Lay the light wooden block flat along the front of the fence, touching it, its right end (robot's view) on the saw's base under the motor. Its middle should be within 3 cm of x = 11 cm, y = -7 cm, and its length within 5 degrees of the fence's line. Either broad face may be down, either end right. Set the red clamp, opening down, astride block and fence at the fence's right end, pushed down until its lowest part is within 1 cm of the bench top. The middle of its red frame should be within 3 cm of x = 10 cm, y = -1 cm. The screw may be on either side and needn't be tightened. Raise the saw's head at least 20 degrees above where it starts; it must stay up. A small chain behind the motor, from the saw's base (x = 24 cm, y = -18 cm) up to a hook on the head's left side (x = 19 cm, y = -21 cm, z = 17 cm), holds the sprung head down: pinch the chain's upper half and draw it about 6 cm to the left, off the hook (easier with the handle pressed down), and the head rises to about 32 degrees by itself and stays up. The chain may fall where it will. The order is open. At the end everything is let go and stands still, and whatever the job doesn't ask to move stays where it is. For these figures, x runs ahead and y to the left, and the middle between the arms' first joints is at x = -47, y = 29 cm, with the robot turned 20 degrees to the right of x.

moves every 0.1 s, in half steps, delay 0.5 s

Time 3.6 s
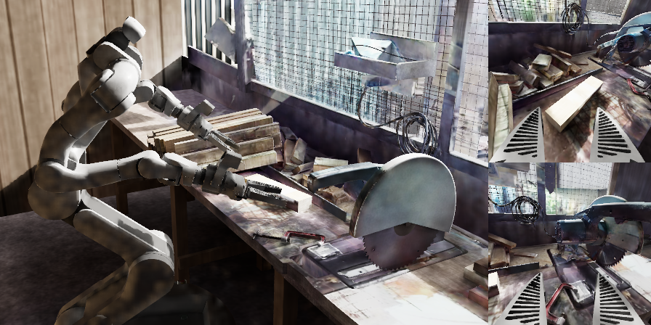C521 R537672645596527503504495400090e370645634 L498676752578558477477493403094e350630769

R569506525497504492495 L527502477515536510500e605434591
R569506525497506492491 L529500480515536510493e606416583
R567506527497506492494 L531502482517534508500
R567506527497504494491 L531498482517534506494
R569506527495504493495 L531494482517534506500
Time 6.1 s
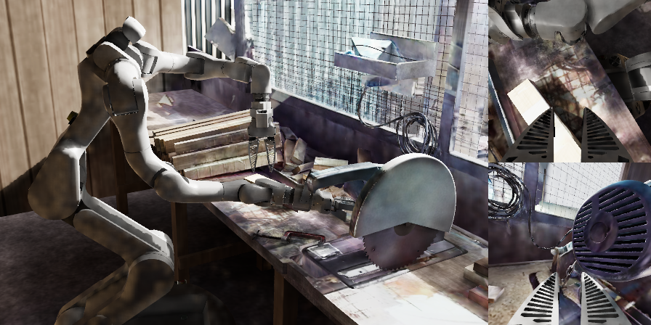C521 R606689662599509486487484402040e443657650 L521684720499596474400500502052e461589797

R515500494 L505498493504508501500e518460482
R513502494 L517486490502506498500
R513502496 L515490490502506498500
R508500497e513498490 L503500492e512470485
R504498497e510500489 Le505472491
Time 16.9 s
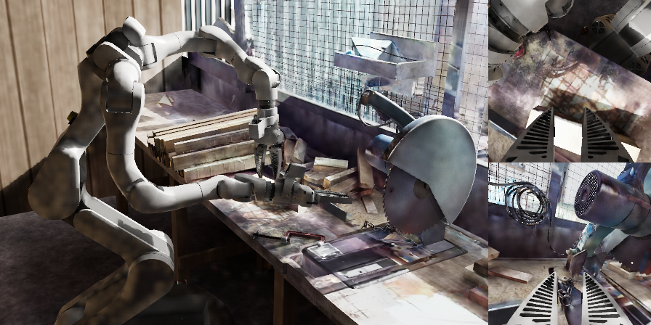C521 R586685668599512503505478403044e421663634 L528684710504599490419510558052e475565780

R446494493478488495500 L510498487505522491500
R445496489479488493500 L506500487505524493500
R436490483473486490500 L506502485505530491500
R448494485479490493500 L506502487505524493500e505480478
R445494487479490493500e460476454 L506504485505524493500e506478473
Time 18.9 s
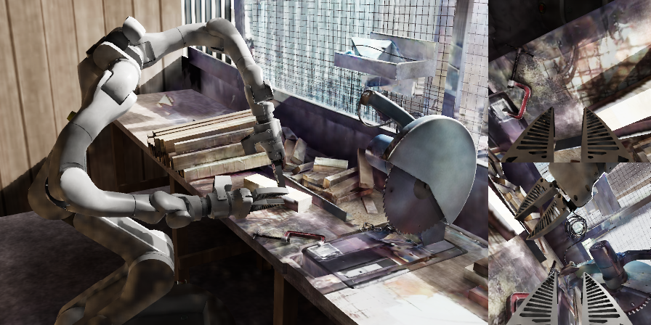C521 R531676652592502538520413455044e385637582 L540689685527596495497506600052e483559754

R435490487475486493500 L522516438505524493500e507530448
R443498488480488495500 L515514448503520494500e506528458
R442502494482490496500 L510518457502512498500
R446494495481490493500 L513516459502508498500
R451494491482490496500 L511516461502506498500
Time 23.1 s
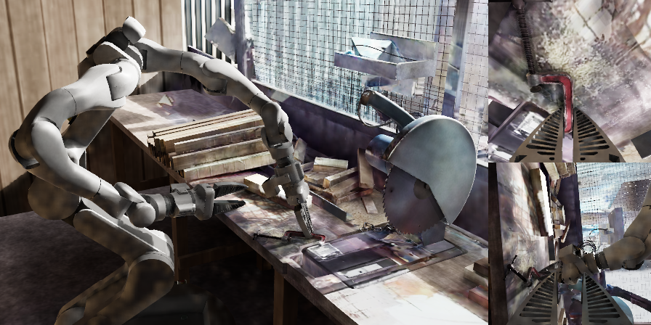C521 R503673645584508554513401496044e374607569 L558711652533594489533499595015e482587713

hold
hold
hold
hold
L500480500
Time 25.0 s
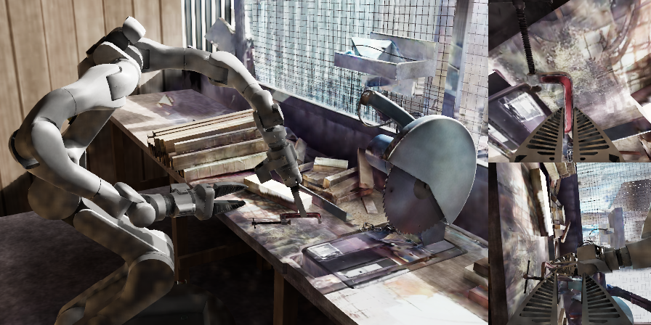C521 R503673645584508554513401496044e374607569 L553697663535593505491498600015e486581727

L477498523498462500490e494482481
L478498525498460500490e492476473
L491486523499460496490
L489488523498460498490
L480494526500460502490
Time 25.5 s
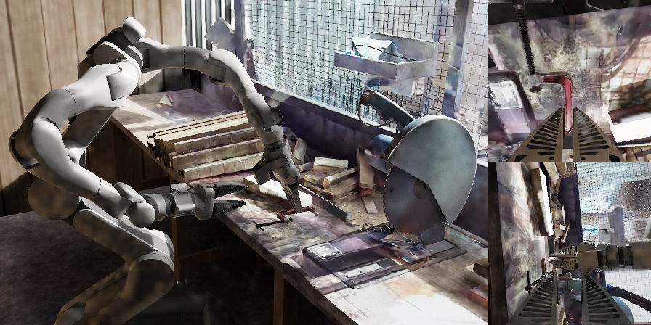C521 R503673645584508554513401496044e374607569 L548697670532593516457499590015e486580725

L481492522496462503490e494482483
L483488520492462503490e495474491
R512498514492500499500 L498472518487466504490
R525498525482498500500 L494466515483468508490
R535494539476498501500 L496462512474474513490
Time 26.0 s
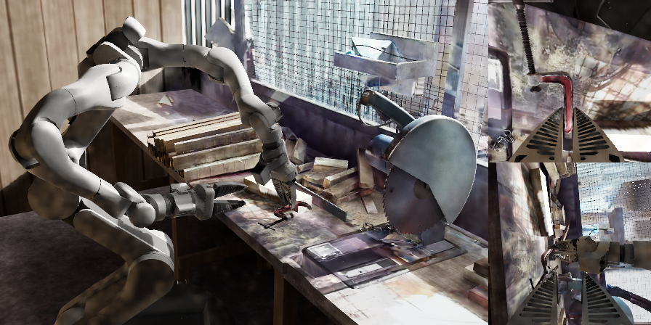C521 R503673645584508554513401496044e374608569 L543696678524594526429499570015e485577723

R541492544472498500500 L497460506470480514490e508460576
R544488546472498498500 L503456504468486514490e502456577
R544490548472498498500 L510448499468488512490
R528488530484498498500 L510466501479492507490
R527486526486498498500 L504476503481494508490
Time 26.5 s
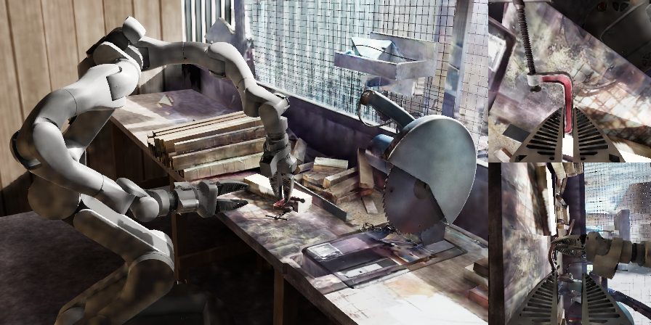C521 R507673649583515554514401507044e376609569 L538692681509598517412500548015e486573728

R527496528480498499500 L497472494479494509490e495478538
R530490532482498498500 L501472496479494509490e494476531
R522488519490498499500 L510474497488496502490
R518490515492498499500 L510486499
R514496516490500499500 L504494499
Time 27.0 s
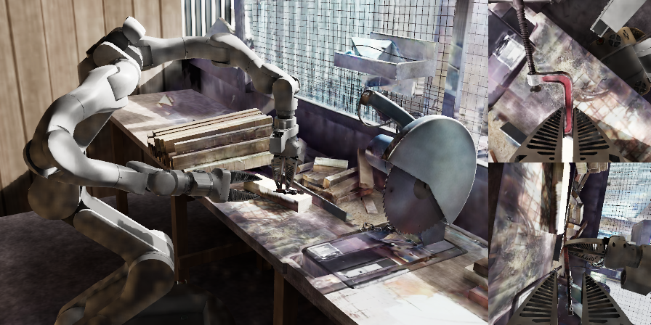C521 R515673657582527550514405528044e384614566 L538683681498600494408500540015e486567744

R514494518492500499500 L503494496e498482488
R517490512494498499500 L503494496e496478485
R513494512494498499500 L507488495
R509498511494500499500 L502496498
R511496511494500499500
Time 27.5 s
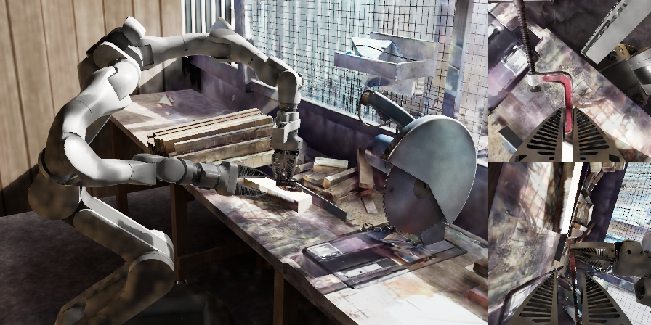C521 R519672662582533548513409539044e392618565 L537681681494599485407500537015e486565749

R513494510494500499500
R509494507 Le496482483
R505494505 Le496484483
L506494497
hold
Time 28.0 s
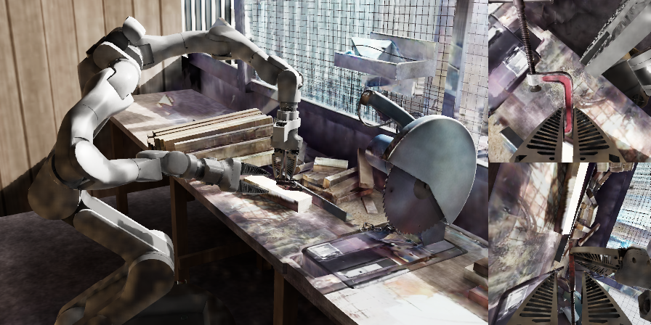C521 R522672664581535546513411545044e397621565 L538680681494599485407500537015e485562748

L499504504
L497504504
hold
hold
hold
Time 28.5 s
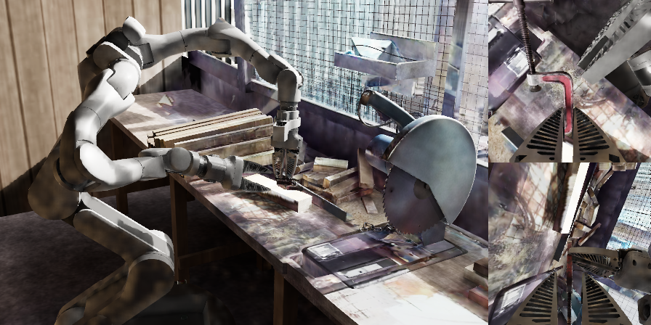C521 R523671665582536545513412546044e399623565 L538680681494599484407501537015e485560747

hold
hold
R513508508
R526514516498500498500
R536510517499502496492
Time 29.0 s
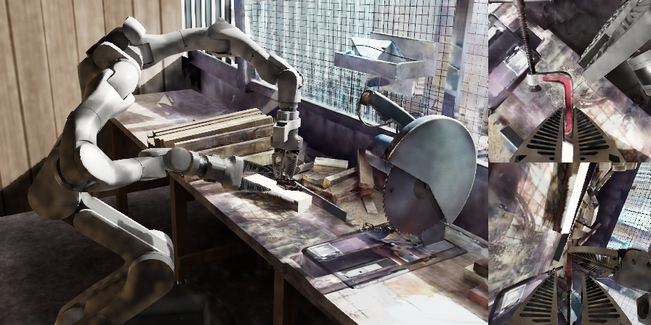C521 R523671665582536546513412546044e399624565 L538680681494599485407500537015e485560746

R536504515499502496492
R531500512
R523502509
R517504508500502498500
R513506506500502498492
R513504506500500498492
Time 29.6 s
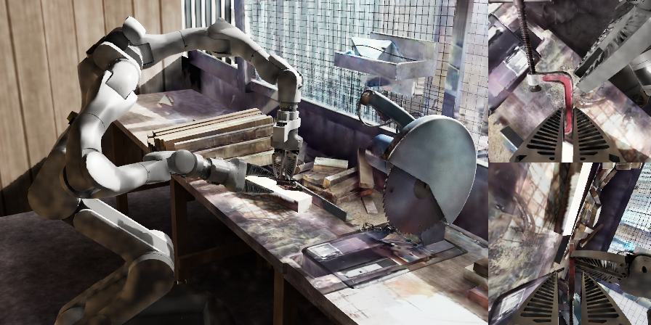C521 R527675669582536545513413547036e402630568 L538680681494599485407500536015e485560746

R513504506
R511504508
R509504505
R506504503500500500489
R502504502500500502489
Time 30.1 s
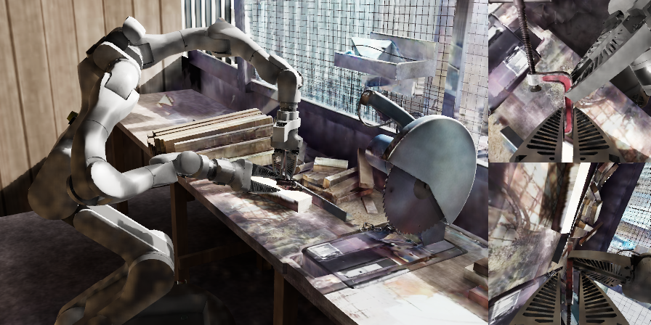C521 R531676670583535544512412547027e404636572 L538680681494599485407500537015e485560746

R500504502500500502495
hold
hold
hold
R500500502500500500484
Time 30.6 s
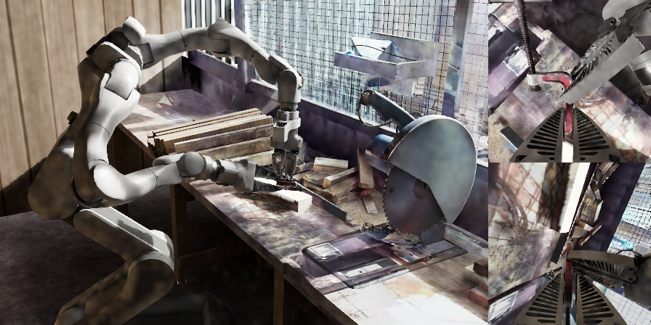C521 R533676671583535544512413547015e405637573 L538680681494599485407500537015e485560746

R500500502500500500484
R500498500500500500487
R500498500500500500487
R500500500500500500487
hold
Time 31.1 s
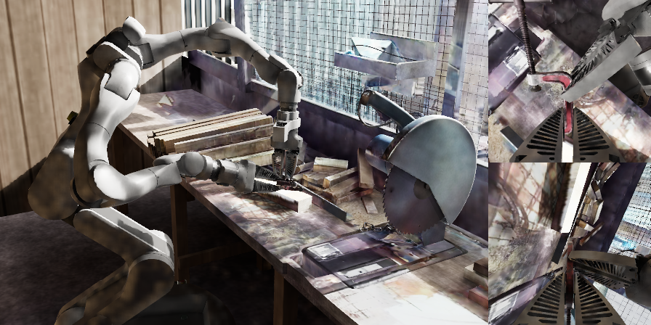C521 R533677671583535544512413547014e405638573 L538680681494599485407500536015e485560746

hold
hold
hold
L500500498500500500532
L500500498500500500531
L500500500500502500526
L500500500500500500506
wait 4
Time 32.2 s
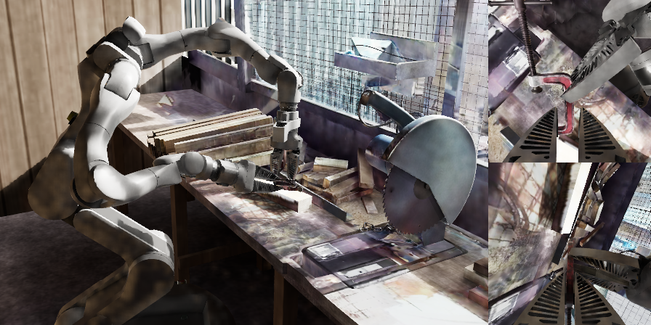C521 R533677672583535544512413547014e405638573 L537680681494599484407500537044e485560746

L503478504
L505454509
L504446529494490499507
L502450547488480498507
R500498498510504503490 L502476561484472496512
R499498494519508509490 L500496563483468494509
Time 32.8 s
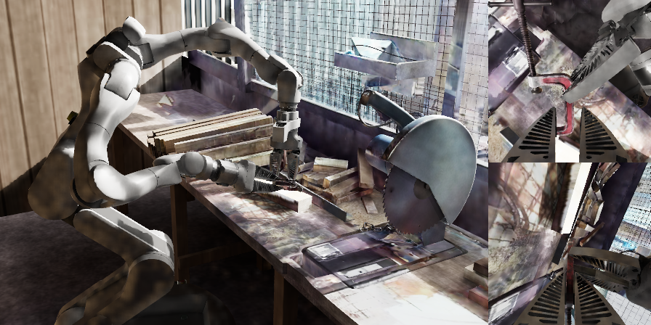C521 R533677672583535544512413547014e405638573 L537679681494599485407500537045e484559749

R499496490526512514490 L496508564482466496514
R499496490530516516490 L496510564482466498510
R499496490532516516490 L494518564482468498514
R499496490532516516490 L492520563482468498510
R497496490532516516490 L492522563482466498514
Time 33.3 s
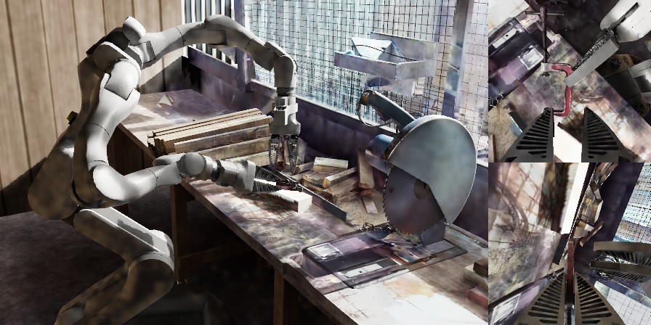C521 R533677671583535544517410541014e403639575 L538671691500597474402506520058e479555764

R497496490532516516490 L494524564482466498510
R500494488532516516490 L492530563482466498514
R499496490532516516490 L490532561480466495510
R499496490532516516490 L490536557480468495515
R499496490532516516490 L490540559480468497511
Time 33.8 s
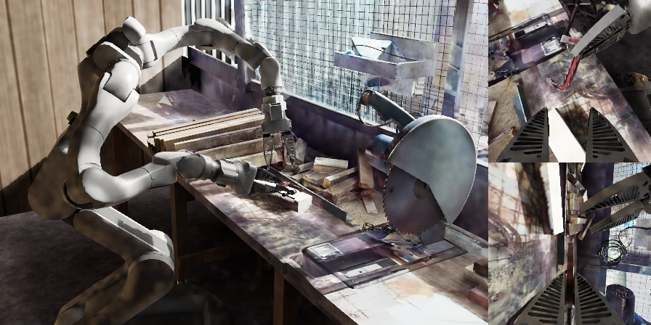C521 R532676669583536542535407512014e397641579 L537674705514591461401511490079e467561788

R500494488532516516490 L490542559480468497515
R499494490532516516490 L488540559480468497511
R501496494519510509490 L490526533488480500506
R501496494517508508490 L492524529490482499511
R499498494519508509490 L496522530488482496510
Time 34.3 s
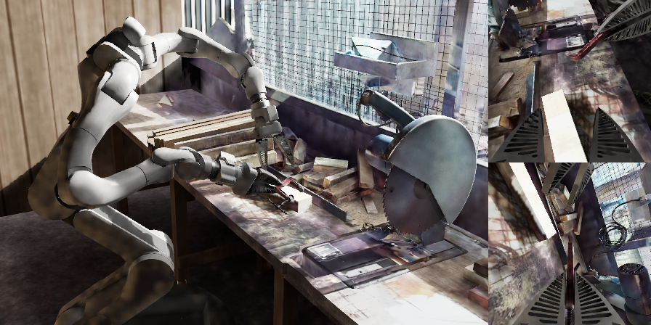C521 R532676667583538541549415480014e391644586 L536681721530583453409511461100e450570804

R499498494519508509490 L492526533488482498506
R498496498513506506490 L493516519492488499500
R500494498519508509490 L495508507496494501500
R499496496528512514490 L496502497
R499496490532516516490 L498502498
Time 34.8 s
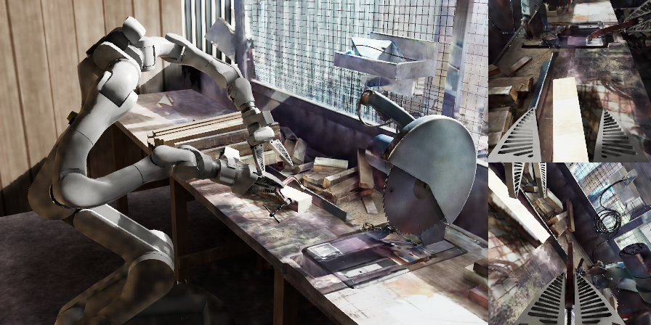C521 R532675665583539540554427459014e386647593 L535688731542577451419508442118e439576810

R499496490532516518490
R499496490532516516490
R501492490532516516490
R499494492532514516490
R501492492532514516490
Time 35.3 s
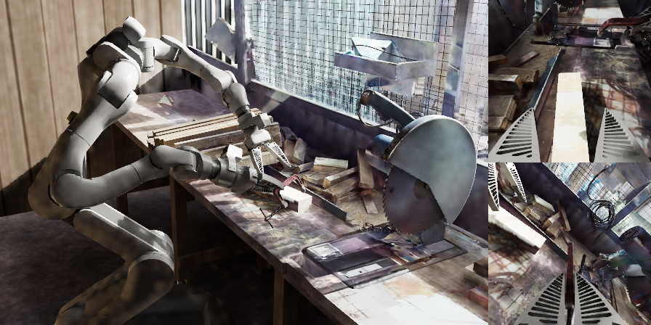C521 R532674663583539540556443440014e383649601 L534690734545575451422506438119e434578811

R501492492532516516490
R503490492532516514490
R503490492534516515490
R503492492534516517490
R503490496521510509490
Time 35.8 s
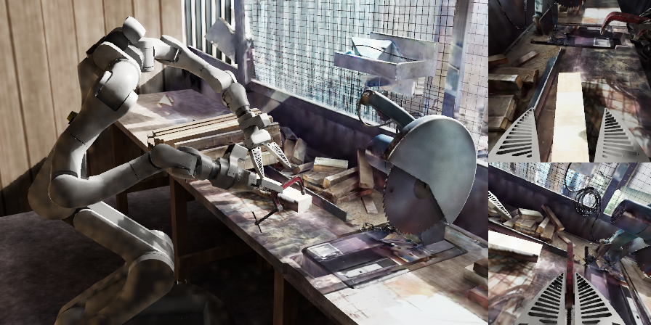C521 R531674660581542540554472421014e382652613 L534690734545575451422506438119e434578811

R504490503506502501490
R501492504
R501492504
R501492504
R501494504
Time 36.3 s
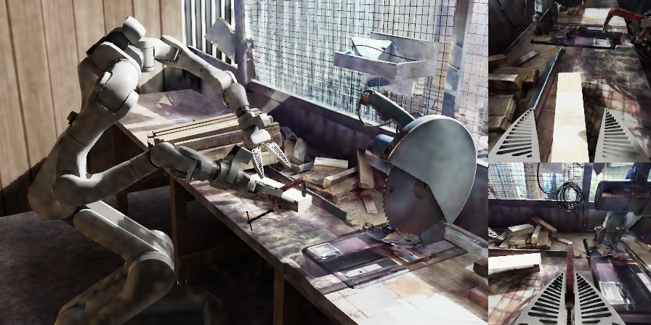C521 R532674657581543540544500410014e383654625 L534690734544575451422506438119e434578811

R502496502
R502496502
hold
hold
hold
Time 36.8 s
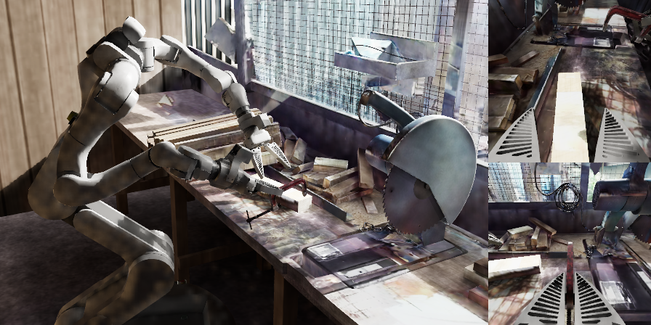C521 R532673657581543540544500410014e384655626 L534690734544575451422506438119e435579811

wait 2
L500516498
L501532496500502498500
L503546494500504498496
L505554495
L504552497502502500493
L502544498
L502536500502502498493
